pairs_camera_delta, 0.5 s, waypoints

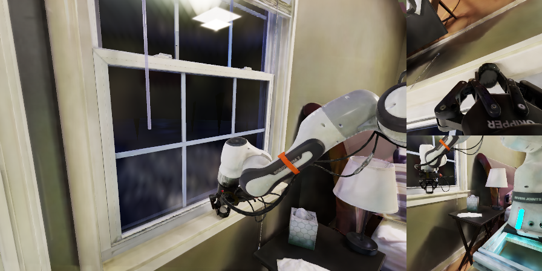R 84 319 831, -9 88 47, -97 4 -25, 46. Camera 680, 1 -98 -20

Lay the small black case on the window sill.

position x=+1 y=+2 z=+2 rotation rx=-0.2 ry=+0.1 rz=-0.3 grip=+20
